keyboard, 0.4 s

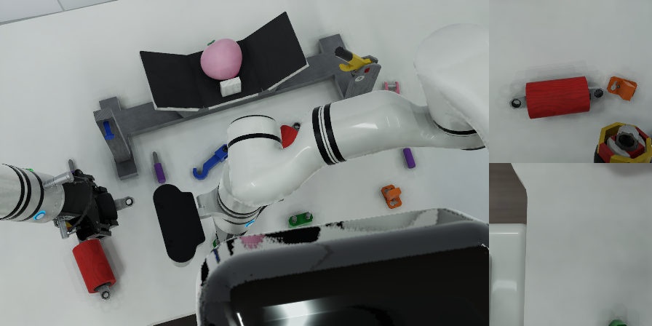R -31 905 231, -13 99 -4, -30 0 96, 16. L -195 801 252, 28 94 21, -35 -10 93, 42. Camera 922, 0 93 37, 100 0 0

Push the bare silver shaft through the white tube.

R> w1 e1 z15 L> x42
